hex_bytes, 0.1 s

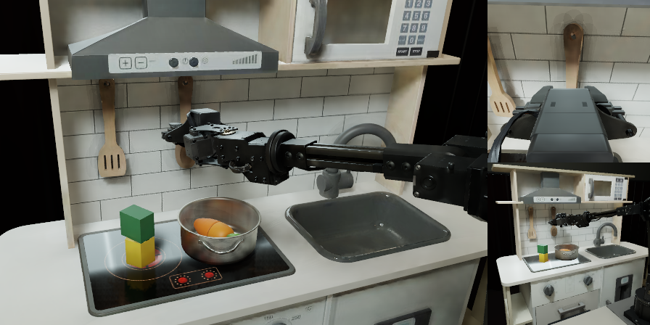R -69 227 661, -38 18 91, 92 -1 39, 36. Camera 449, 2 39 92, 100 -4 0

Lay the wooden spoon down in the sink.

8008008008008008004A4
